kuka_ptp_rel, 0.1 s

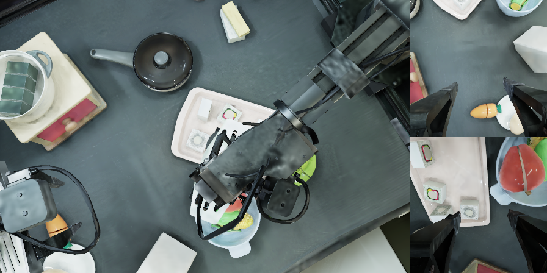R joints 12 23 -5 -6 78 -114, -71 -40 102, 12 -10 -99, -62 77 -15, 59. L joints -6 -35 49 2 43 -3, -21 193 179, -4 -53 -84, -100 8 0, 59. Camera -113 7 723, 15 -8 -98, -48 -88 0

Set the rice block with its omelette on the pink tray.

R: PTP_REL {A1 -1.53, A2 -1.37, A3 2.16, A4 -0.13, A5 -1.04, A6 1.20}
R: GRIP(59.2)
